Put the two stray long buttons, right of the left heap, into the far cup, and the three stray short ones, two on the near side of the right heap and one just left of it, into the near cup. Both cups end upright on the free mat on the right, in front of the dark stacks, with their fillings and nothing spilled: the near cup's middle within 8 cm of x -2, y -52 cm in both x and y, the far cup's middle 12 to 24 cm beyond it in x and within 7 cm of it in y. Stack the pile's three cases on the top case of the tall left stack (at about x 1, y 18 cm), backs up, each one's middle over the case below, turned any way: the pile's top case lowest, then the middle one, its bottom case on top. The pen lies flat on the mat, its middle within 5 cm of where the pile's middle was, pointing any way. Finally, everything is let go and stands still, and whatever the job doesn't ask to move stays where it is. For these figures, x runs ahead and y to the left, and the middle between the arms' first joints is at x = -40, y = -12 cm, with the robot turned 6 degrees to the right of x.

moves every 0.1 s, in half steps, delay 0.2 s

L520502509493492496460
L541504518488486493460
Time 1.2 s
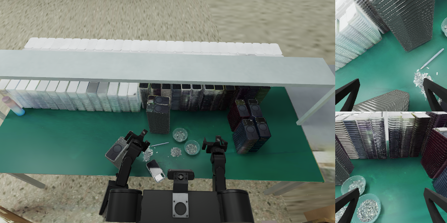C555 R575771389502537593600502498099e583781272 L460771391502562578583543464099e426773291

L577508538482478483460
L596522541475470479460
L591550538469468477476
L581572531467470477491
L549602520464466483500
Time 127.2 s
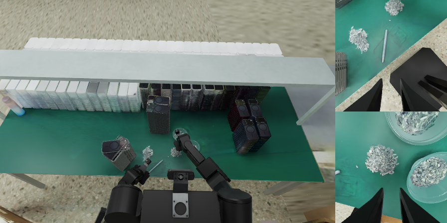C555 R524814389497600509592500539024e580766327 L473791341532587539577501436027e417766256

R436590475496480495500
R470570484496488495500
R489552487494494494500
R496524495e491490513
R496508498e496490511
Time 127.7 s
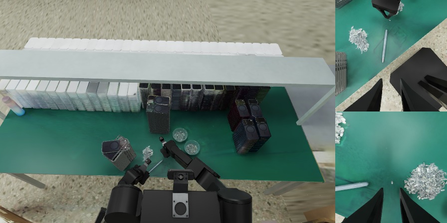C555 R505827385494599509583500556024e567765330 L473791341532587539577501436027e417766256

R502498508
R503498506
R504502505
R504502505
R505502503
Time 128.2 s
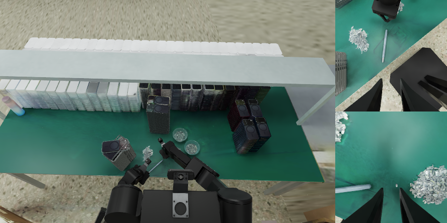C555 R504830384494600507582500558024e566764332 L473791341532587539577501436027e417766256

R507502504
R504500505
R503500504
R504500505
R504502505
R504502505
R505500503
R504500502
R503500504
R501506503
R505512503
R508518502500500500500
R507520499
R508520498
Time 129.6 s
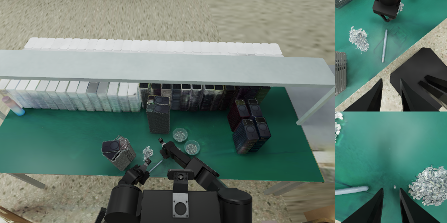C555 R504832384494600508582500557024e566764332 L473791341532587539577501436027e417766256

R506520497500500500500
R507518495
R511518492496502498500e505494507
R513516493496502495500e504492509
R520514497498500492500
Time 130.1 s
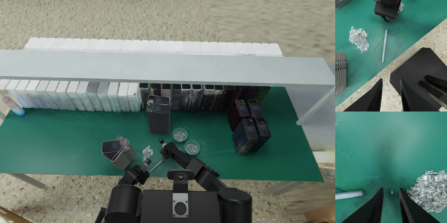C555 R504834384493599509582501558024e566764332 L473791341532587539577501436027e417766256

R522510505498504495500
R521512503
R518510501
R518510501
R518510501
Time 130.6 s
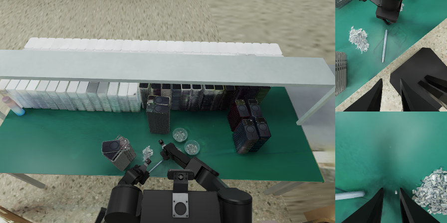C555 R505836383494600507582501558024e565764333 L473791341532587539577501436027e417766256

R518510501
R518510501
R518510501
R518510501
R518510501
R518510501
R516510500
R516510500
R516510500
R516510500
R516510500
R516510500
R513508498499502497475
R507506499499502497475
R502504496500500500487
R493500492
R501478494
R504456497
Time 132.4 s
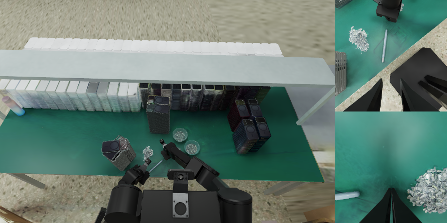C555 R506836384495600507582500557001e567763333 L473791341532587539577501436027e417766256

R520424509
R521398516505496507499
R544394528509496509499
R564400537509496509499e591464518
R586426542509496509499e596458516
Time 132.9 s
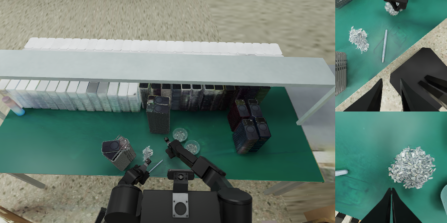C555 R515828384500600504583498556001e575763333 L473791341532587539577501436027e417766256

R599450547510494503499
R582488533505496503499
R563506530504498505499
R543524526503498504499
R535532528
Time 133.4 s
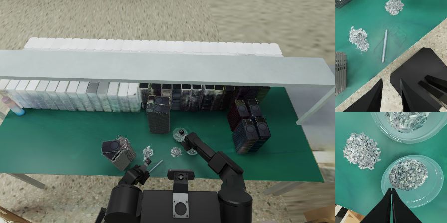C555 R542817393497600507582498557001e597755334 L473791341532587539577501436027e417766256

R517528519503500504499e502488513
R503518511e498490512
R495512497500496500499
R486514483
R477508483
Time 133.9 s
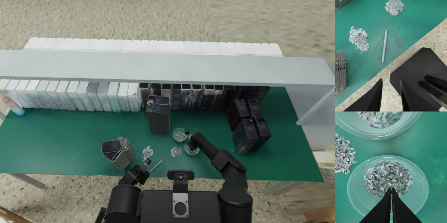C555 R550825398496600509583498556001e600752335 L473791341532587539577501436027e417766256

R478502486
R477500488
R479500489
R479500489
R479500489
R479500489
R479500489
R480498491
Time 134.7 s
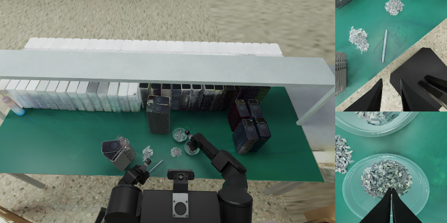C555 R551826397497600509583498556001e600752335 L473791341532587539577501436027e417766256

R483496498
R488496500
R488496500
R488496500
R488496500
R490496501
R490496501
R491496500
R493496501
R493496501
R493498501
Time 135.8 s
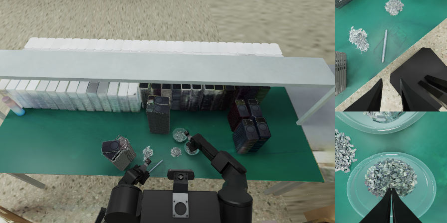C555 R550826396496600508582499557001e599753335 L473791341532587539577501436027e417766256

R491498500
R493498501
R493498501
R493498501
R495498502
R495498502
R497498501
R496498500
R496498500
R496498500
R496498500
R495498502497500501525
R496498500497500501525
R496498503500500500519
R495498504
R498498504
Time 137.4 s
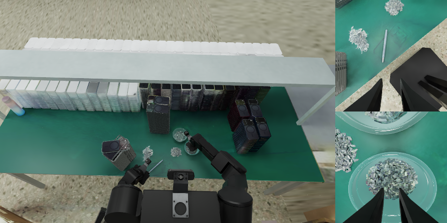C555 R549826396496600508582499557023e599753335 L473791341532587539577501436027e417766256

R498498504
R497498505
R494478503503504499500
R492458502504506497500
R468438496513516493500
R459434491520530484500
R428460477521530486500
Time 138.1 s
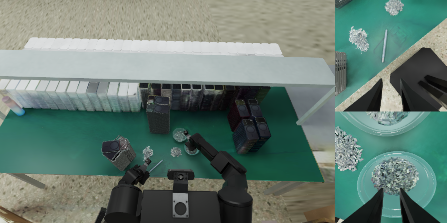C555 R548822396500600509585495552024e598753335 L473791341532587539577501436027e417766256

R402486471520526488500e424526511
R413508468511516492500e429518514
R447512480507508492500
R487508495503508495500
R500508500
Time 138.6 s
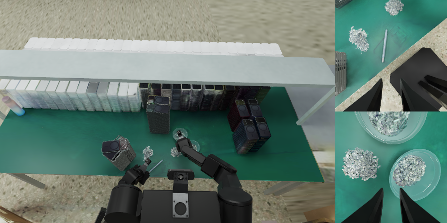C555 R534815391516596523593478528024e588758335 L473791341532587539577501436027e417766256

R504508500
R502506501
R500506500
R501506498
R500506500
R500506500
R500506500
R500506500
R501506498
hold
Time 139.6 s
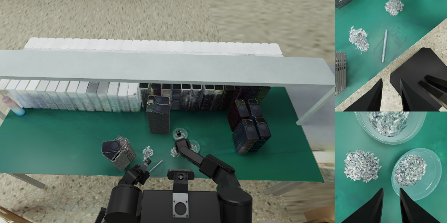C555 R534815391518596524594476525024e586758335 L473791341532587539577501436027e417766256

hold
hold
hold
R504520505501500498533
R509540509501500498533
R511548506498502499521
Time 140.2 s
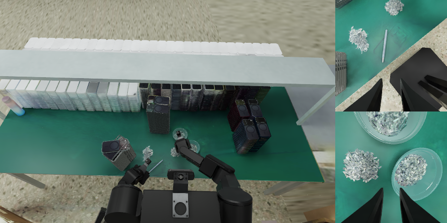C555 R534816391518595524594476525030e585759335 L473791341532587539577501436027e417766256

R511544504
R511534506
R510528507e493496508
R507516504e498494508
R506502506
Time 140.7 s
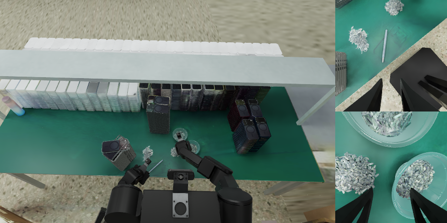C555 R536826393519595525594475525056e583760334 L473791341532587539577501436027e417766256

R501492510
R500492509
R501492510
R500494509
R501496507
R501498503
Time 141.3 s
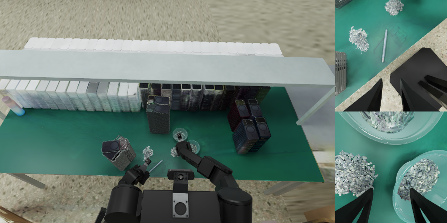C555 R536828392519595524594475525056e583760334 L473791341532587539577501436027e417766256

R498496504
R499496502
R498496504
R498496504
R498496504
R498496504
R498496504
R498496504
R498496504
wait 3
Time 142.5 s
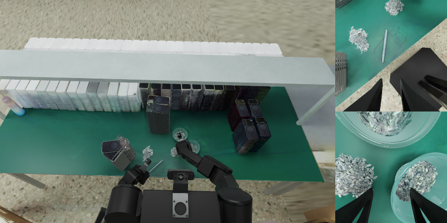C555 R537827393519595524594475524056e583760335 L473791341532587539577501436027e417766256

R500500500500500500460
R500500500500498500460
R498500499500498500460
R500500500500500500476
R503500499500500500495
hold
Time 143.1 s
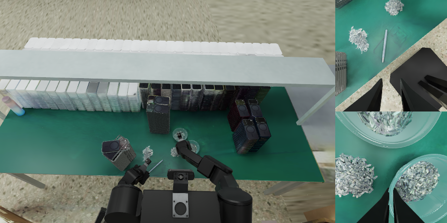C555 R537827394519595524594475524004e583760335 L473791341532587539577501436027e417766256

hold
R502504496
R502504496
R504504497
R502504496
R502502496
R512486495
R523470492
R553460486
R586462481
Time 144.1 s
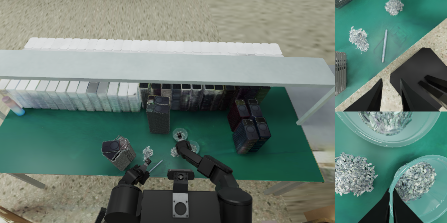C555 R537826393519596523594476525003e585759334 L473791341532587539577501436027e417766256

R607474474
R605488466
R598496462
R597496464e587474457
R601500469e583470456
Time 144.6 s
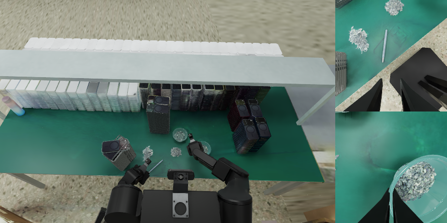C555 R555820389520595524593474525003e602756329 L473791341532587539577501436027e417766256

R606506469
R593518464
R583520465
R559510480
R541504488
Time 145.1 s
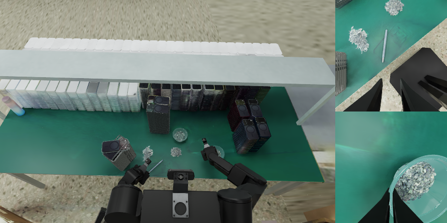C555 R580823381519595524593475526003e621750319 L473791341532587539577501436027e417766256

R517502493
R510500494
R509498496
R509498496
R509498496
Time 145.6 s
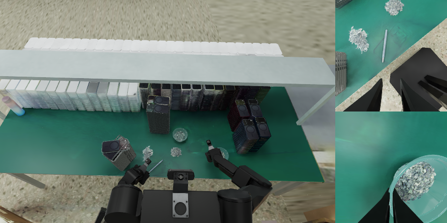C555 R586824379519595524593475525003e625749315 L473791341532587539577501436027e417766256

R509498496
R506500497
hold
hold
hold
R497506501
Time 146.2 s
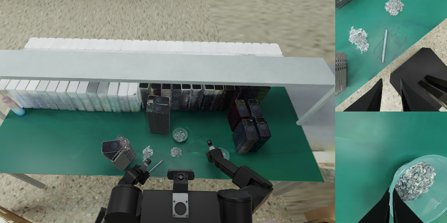C555 R587824378519595524594475525003e625749314 L473791341532587539577501436027e417766256

R498514499
R500522500
R501526498
R504522497
R497514496
R496510498
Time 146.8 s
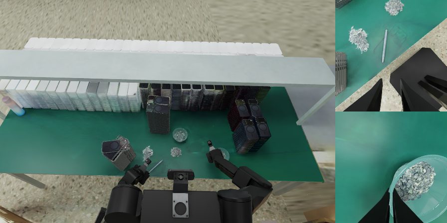C555 R588826379519595525593475525003e625749314 L473791341532587539577501436027e417766256

R497508501
R497508501
R497506501
R496506500
R496506500
R496506500
R496506500
R496506500
R498506499
R500504500
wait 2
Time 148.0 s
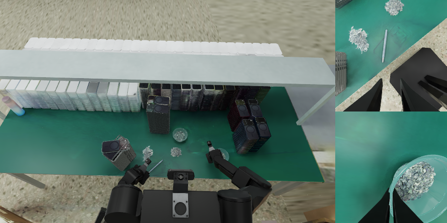C555 R587827378519595524593475525003e624750314 L473791341532587539577501436027e417766256

hold
hold
R500502500498500499540
R500502500498500499540
R500500500500500500539
R500498500500500500518
R500498500500500500506
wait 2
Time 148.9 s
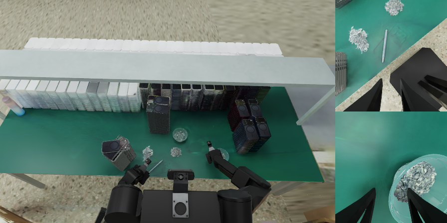C555 R587828379519595524594475525048e624750314 L473791341532587539577501436027e417766256

hold
R495476497
R491454491
R461434522503500511500
R442426553503502520500
R422436594504508527500
R401450615503510531500
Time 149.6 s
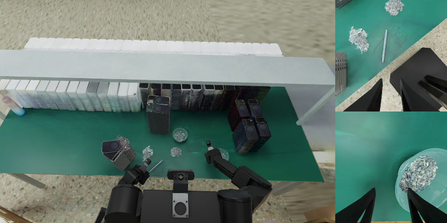C555 R584823377517597519595479524048e623749316 L473791341532587539577501436027e417766256

R402478613498510529500
R419494606496512525500
R428498611497514523500
R427496617498514524500
R438494605497514521500
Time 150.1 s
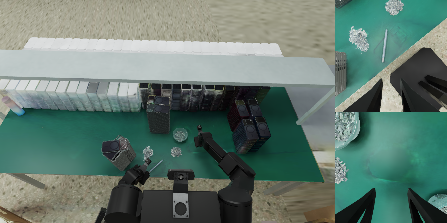C555 R559815401492598517598505518048e607750332 L473791341532587539577501436027e417766256

R453496591497514519500
R478502561496512511500
R492504539497510505500
R503514511496504503500
R507520492
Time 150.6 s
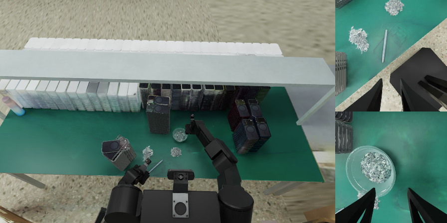C555 R543814422476596517597522510048e588746346 L473791341532587539577501436027e417766256

R505512491
R503504495
R505504496
R506502497
R505502498
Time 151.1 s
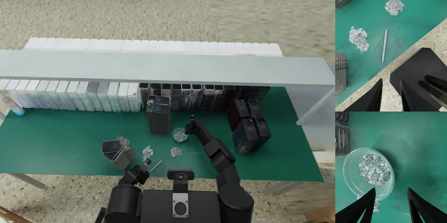C555 R543816422475596516597523509048e586745347 L473791341532587539577501436027e417766256

R504502497
R504502497
R504502497
R505502498
R504502497
R504500497
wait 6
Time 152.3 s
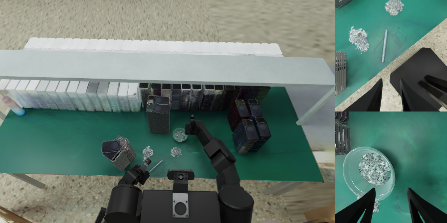C555 R543816422475596516597524509048e586745347 L473791341532587539577501436028e417766256

R504502500
R504502500
R504502500
R501516503498502499509
R497530505498502499509
R497538505496502498506
R488534505
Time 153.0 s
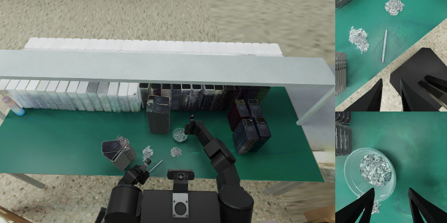C555 R542816422475595517597524510052e586746347 L473791341532587539577501436028e417766256

R490522510
R495518513
R497518510
R498518508
R499510506
